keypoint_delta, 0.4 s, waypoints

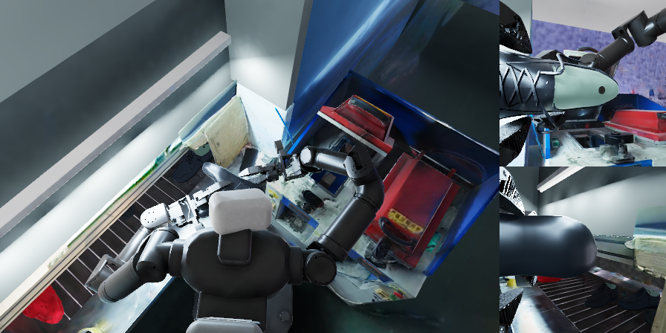R -47 1052 486, -97 13 -19, 11 99 10, 92. L -68 1049 462, 89 -16 42, 13 99 10, 83. Camera 1351, 0 89 46, 100 0 0

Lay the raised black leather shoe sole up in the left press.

R493502494507550499496452488 L501498500494455496503538503
